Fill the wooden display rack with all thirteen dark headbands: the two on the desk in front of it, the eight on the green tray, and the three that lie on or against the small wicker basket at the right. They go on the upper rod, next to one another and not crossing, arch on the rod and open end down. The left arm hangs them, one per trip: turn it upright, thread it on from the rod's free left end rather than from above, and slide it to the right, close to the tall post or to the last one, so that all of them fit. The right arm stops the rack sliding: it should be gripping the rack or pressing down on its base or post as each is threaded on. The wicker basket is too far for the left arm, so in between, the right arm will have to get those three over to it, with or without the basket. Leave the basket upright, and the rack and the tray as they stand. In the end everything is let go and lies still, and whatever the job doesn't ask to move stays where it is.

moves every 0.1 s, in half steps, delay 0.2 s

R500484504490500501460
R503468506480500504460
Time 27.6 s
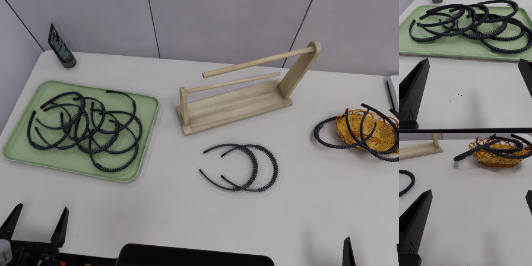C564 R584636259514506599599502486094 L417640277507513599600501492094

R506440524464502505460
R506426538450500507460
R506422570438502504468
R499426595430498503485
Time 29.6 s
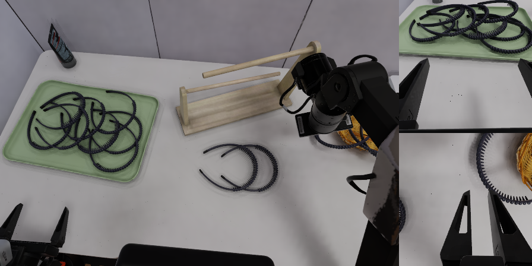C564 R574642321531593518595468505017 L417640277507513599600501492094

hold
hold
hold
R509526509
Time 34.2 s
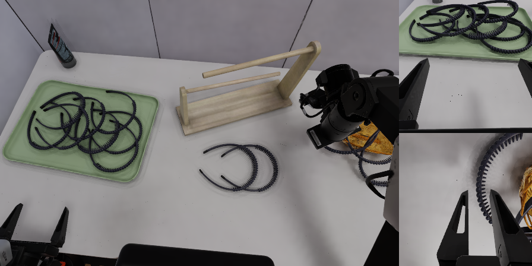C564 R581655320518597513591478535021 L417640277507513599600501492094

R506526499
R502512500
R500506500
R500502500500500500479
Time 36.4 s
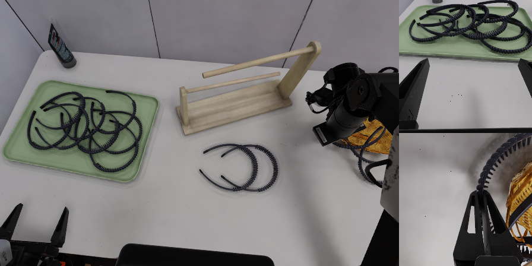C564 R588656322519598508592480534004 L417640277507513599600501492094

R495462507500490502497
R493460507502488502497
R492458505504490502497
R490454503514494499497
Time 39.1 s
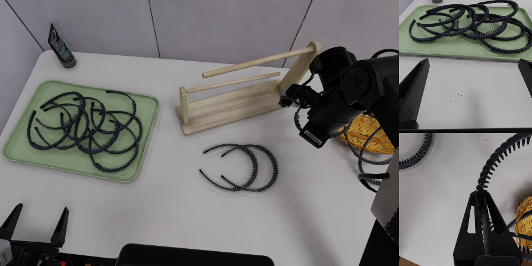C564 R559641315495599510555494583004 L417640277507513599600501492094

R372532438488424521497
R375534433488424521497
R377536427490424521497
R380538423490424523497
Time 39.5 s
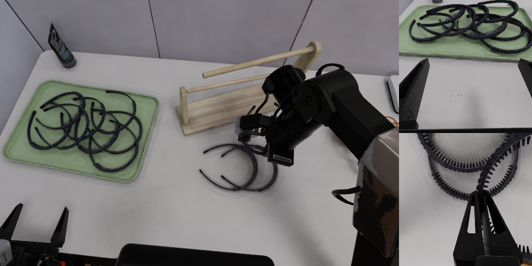C564 R532645303478597496503505600004 L417640277507513599600501492094

R388540414490424525497
R393542412492424525497
R410544416494432523497
R421546423494440521497
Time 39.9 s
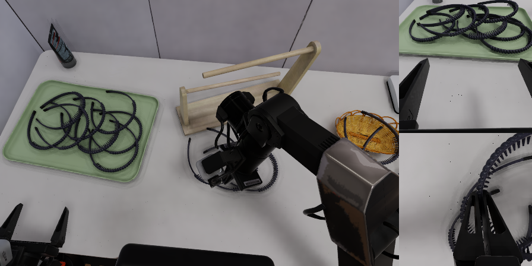C564 R509651287468592477450504586004 L417640277507513599600501492094

R453550450495464513497
R477554472494482505497
R497542490496494500497
R502532496
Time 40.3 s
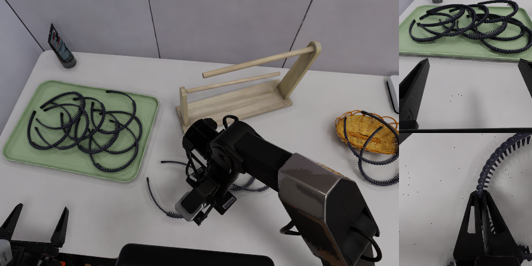C564 R498658276467588466427498568004 L417640277507513599600501492094

R502518498
R502510498
R502506500
R502506500
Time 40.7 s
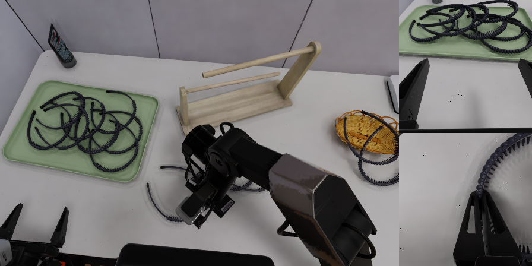C564 R498662276467588466427499568004 L417640277507513599600501492094

R500506500
R500504500
hold
hold
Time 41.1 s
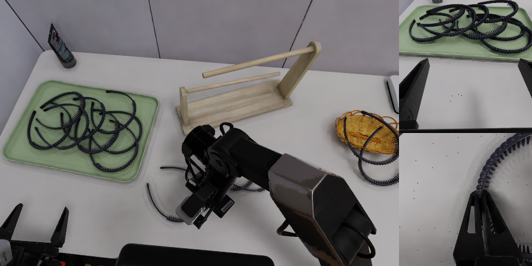C564 R498662276467588465426499568004 L417640277507513599600501492094

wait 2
R500500500500500500514
R500500500500500500513
R500500500500500500510
hold
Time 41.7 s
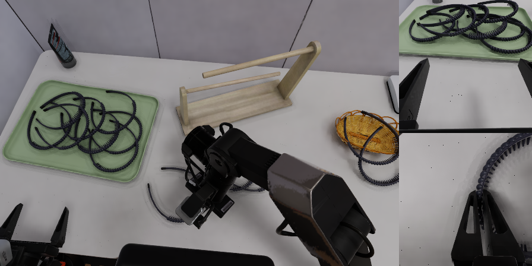C564 R498662276467588465426499568015 L417640277507513599600501492094

hold
hold
R507482507
R513464515
R538454543506510495500
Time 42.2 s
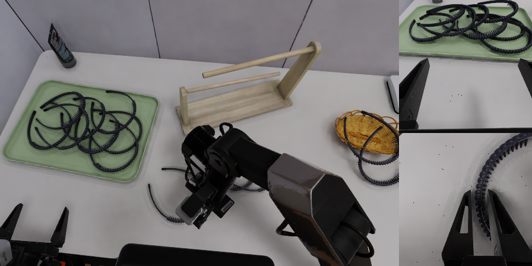C564 R499662276468588464426500567016 L417640277507513599600501492094

R560454565509518493500
R586460580515528487500
R600464585519534484500
R610468576518538482500
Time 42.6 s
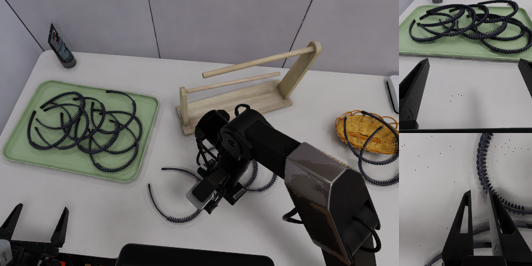C564 R510655286470591471433501574016 L417640277507513599600501492094

R617468569516538482500
R622468559516538480500
R625470553516540478500
R628470542514540479500
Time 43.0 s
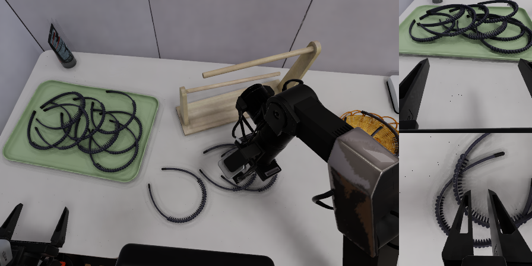C564 R532651301478597489454500589016 L417640277507513599600501492094

R632470532514540479500
R635470522512542477500
R634468514512542477500
R635468502512542477500
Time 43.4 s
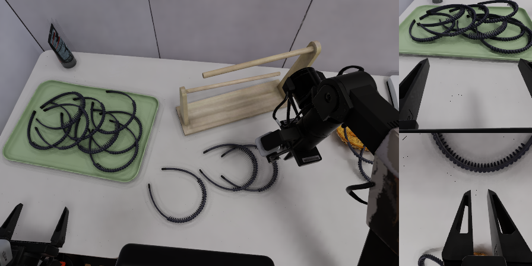C564 R558647309493600502480497598016 L417640277507513599600501492094

R636468491512542477500
R631468482510540477500
R628470476510540475500
R606476474508534479500
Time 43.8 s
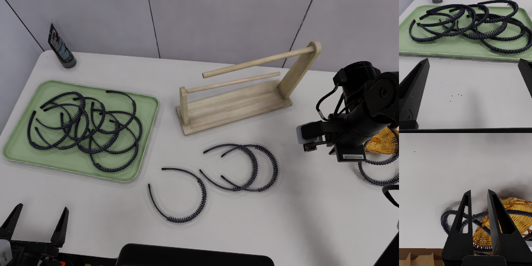C564 R585642308511599507506492600016 L417640277507513599600501492094

R584482474506528483500
R554492481505520489500
R535502487503512494500
R517502492502506498500
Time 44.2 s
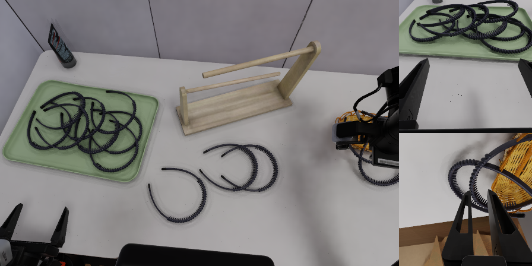C564 R602639304525597507524487596016 L417640277507513599600501492094

R508498495
R502496498
R502496498
R502496498
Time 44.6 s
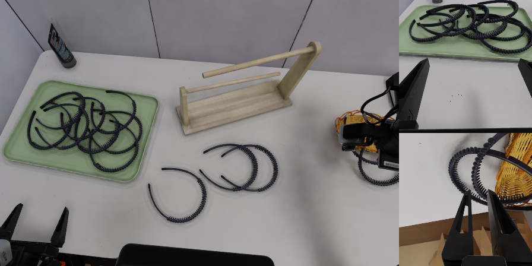C564 R604640304525596507526487596016 L417640277507513599600501492094

R502496500
hold
hold
hold
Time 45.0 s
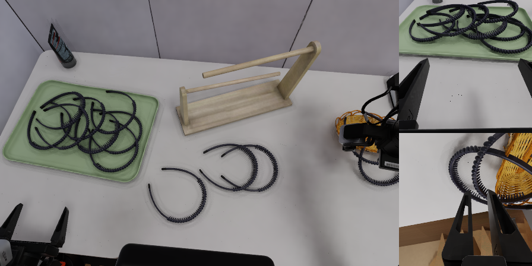C564 R604640303526596507526486595016 L417640277507513599600501492094

R506522497500494502500
R512546495500488504500
R513554493498494502500
R510548497
R506534501
R506526499
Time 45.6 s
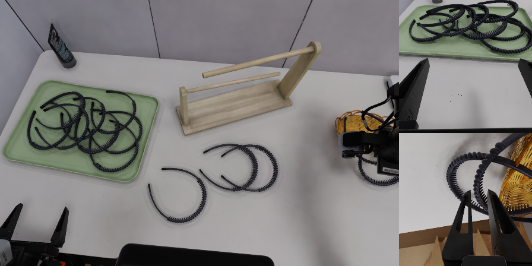C564 R606648303524597509522485596016 L417640277507513599600501492094

R502516500
R500510498
R500506500500500500484
R500504500500500500484
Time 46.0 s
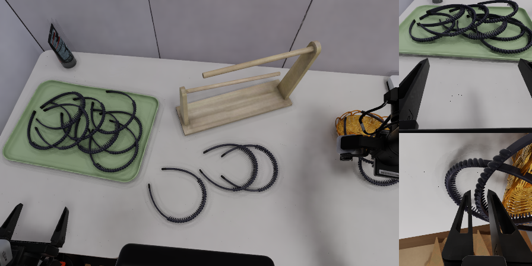C564 R607651303524597509522485596016 L417640277507513599600501492094

R500504500498500500495
hold
hold
hold
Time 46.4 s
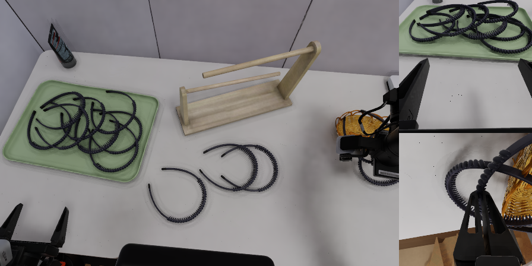C564 R607651303524597509522486596003 L417640277507513599600501492094

R498488500
R498476500
R500454502
R500438504
R501428506
R500426504
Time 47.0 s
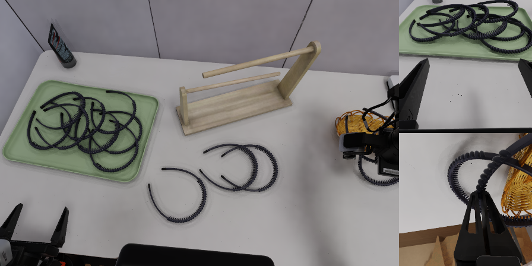C564 R607644303524597507523487597003 L417640277507513599600501492094

R500454504
R500484504
hold
hold
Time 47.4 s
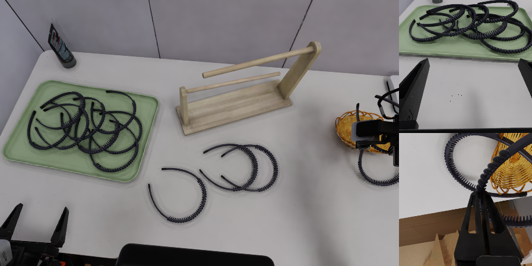C564 R607635303524597509523485596003 L417640277507513599600501492094

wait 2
R485490509500490502498
R470480519498482502498
R435488538498468502498
R410502553496454502498
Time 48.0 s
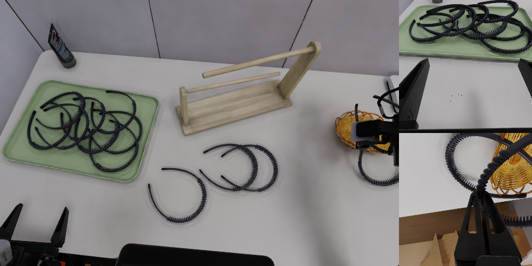C564 R605633304523597509518487598003 L417640277507513599600501492094

R382518553494444505498
R370524550494440505498
R361528539492440503498
R360530531492442503498
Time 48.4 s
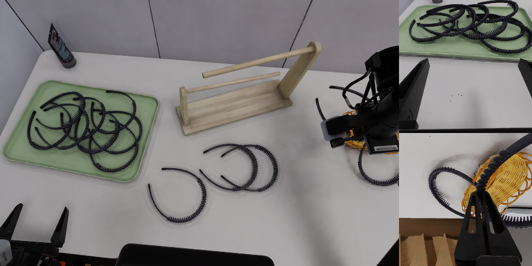C564 R585634313517598514482489598003 L417640277507513599600501492094

R359534517492442503498
R358536507494442501498
R357534495494442501498
R356534487496444502498
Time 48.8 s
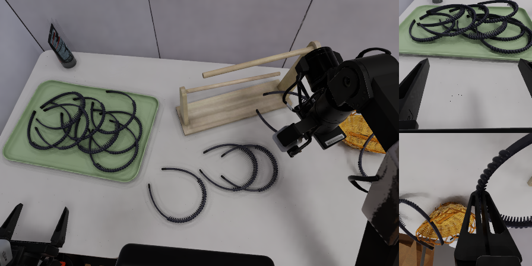C564 R558640317511598514445494583003 L417640277507513599600501492094

R361536477496446502498
R364538466494444501498
R367538456494446501498
R371540450496448500498
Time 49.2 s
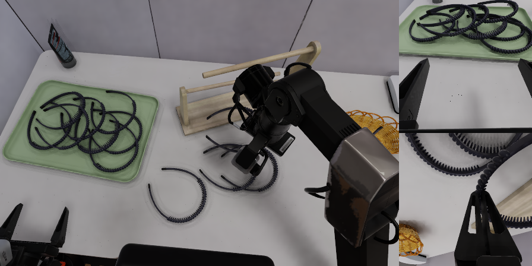C564 R531646313504599515417495556003 L417640277507513599600501492094

R387542448496454500498
R403540449496460500498
R441542465498474500498
R470544481498488500498
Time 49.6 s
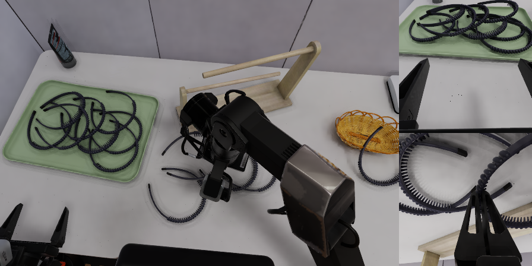C564 R509653303500599513404496527003 L417640277507513599600501492094

R493534491
R498522496
R498510498
hold
